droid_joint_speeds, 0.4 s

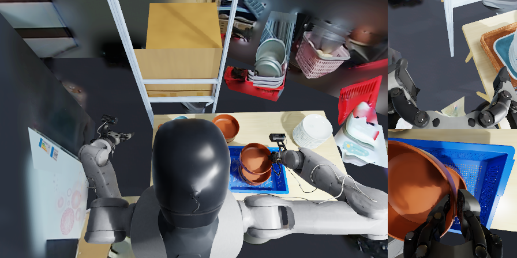R joints -70 25 40 -118 19 4 23, 309 -447 187, 38 12 -92, 3 -99 -12, 10. L joints 83 -85 -116 -118 61 -34 -70, 457 339 253, 78 -23 -58, -28 -96 -1, 121. Camera -43 -7 1246, 45 -3 -89, -3 -100 2

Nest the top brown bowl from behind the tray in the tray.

[-0.05, -0.06, -0.26, 0.08, -0.16, -0.09, -0.25, 1.00, 0.00, 0.00, 0.00, 0.00, 0.00, 0.00, 0.00, 0.00]
